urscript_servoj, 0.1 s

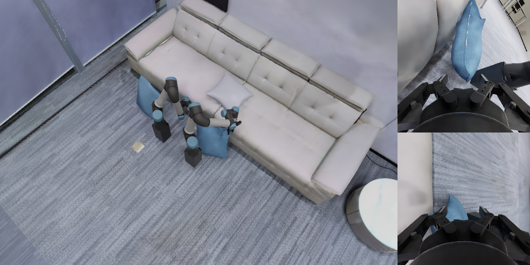R joints -212 -78 112 -104 -119 60, 378 -466 429, -50 -25 -83, -86 2 51, 85. L joints -221 -62 144 -200 -129 4, 309 -48 328, -15 -71 -69, -77 -35 53, 85. Camera -813 -1030 2933, 35 30 -89, 64 -76 0
servoj([-3.6973, -1.3660, 1.9485, -1.8105, -2.0710, 1.0520]) # right
rq_move(0) # right
servoj([-3.8575, -1.0775, 2.5170, -3.4834, -2.2580, 0.0738]) # left
rq_move(0) # left

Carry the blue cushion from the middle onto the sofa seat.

servoj([-3.8825, -1.0304, 2.5069, -3.5419, -2.2435, 0.0388]) # left
